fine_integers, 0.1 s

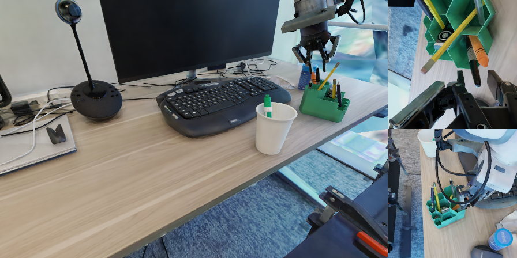R 655 -234 121, -30 -16 -94, 89 32 -34, 35. Camera 254 455 330, 75 -40 -53, -49 -87 -3
65450,-23383,12091,-16883,-24147,4555,3501

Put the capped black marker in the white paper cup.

65218,-23572,11235,-17177,-24214,4700,3472
